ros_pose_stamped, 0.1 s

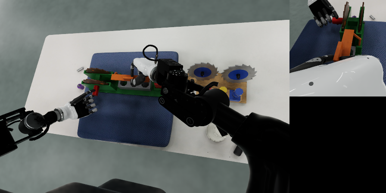R 430 68 166, -28 78 -56, 96 25 -13, 7, tips -36 131 218, -31 155 204, -40 120 159, -60 125 150, -80 130 142. L 380 232 116, 86 -50 -11, -1 21 -98, 22, tips 36 125 222, 32 164 207, 41 123 159, 61 128 151, 82 135 145. Camera 228 -136 745, 22 23 -95, 14 -97 -20
right_pose: {position: {x: 0.4297, y: 0.0677, z: 0.1664}, orientation: {x: -0.565, y: -0.680, z: -0.239, w: 0.402}}
right_gripper: {position: 0.0069}
right_thumb: {thumb_x: -0.0364, thumb_y: 0.1311, thumb_z: 0.2177}
right_index: {index_x: -0.0315, index_y: 0.1554, index_z: 0.2036}
right_middle: {middle_x: -0.0395, middle_y: 0.1199, middle_z: 0.1586}
right_ring: {ring_x: -0.0601, ring_y: 0.1249, ring_z: 0.1500}
right_little: {little_x: -0.0802, little_y: 0.1299, little_z: 0.1420}
left_pose: {position: {x: 0.3803, y: 0.2316, z: 0.1162}, orientation: {x: -0.314, y: 0.676, z: -0.546, w: 0.383}}
left_gripper: {position: 0.0216}
left_thumb: {thumb_x: 0.0362, thumb_y: 0.1254, thumb_z: 0.2221}
left_index: {index_x: 0.0321, index_y: 0.1643, index_z: 0.2074}
left_middle: {middle_x: 0.0410, middle_y: 0.1228, middle_z: 0.1593}
left_ring: {ring_x: 0.0614, ring_y: 0.1279, ring_z: 0.1512}
left_little: {little_x: 0.0818, little_y: 0.1347, little_z: 0.1448}

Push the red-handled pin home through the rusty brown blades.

right_pose: {position: {x: 0.4266, y: 0.0667, z: 0.1632}, orientation: {x: -0.566, y: -0.681, z: -0.232, w: 0.403}}
right_gripper: {position: 0.0000}
right_thumb: {thumb_x: -0.0364, thumb_y: 0.1309, thumb_z: 0.2177}
left_pose: {position: {x: 0.3811, y: 0.2338, z: 0.1164}, orientation: {x: -0.313, y: 0.677, z: -0.544, w: 0.384}}
left_gripper: {position: 0.0400}
left_thumb: {thumb_x: 0.0361, thumb_y: 0.1207, thumb_z: 0.2236}
left_index: {index_x: 0.0313, index_y: 0.1696, index_z: 0.2077}
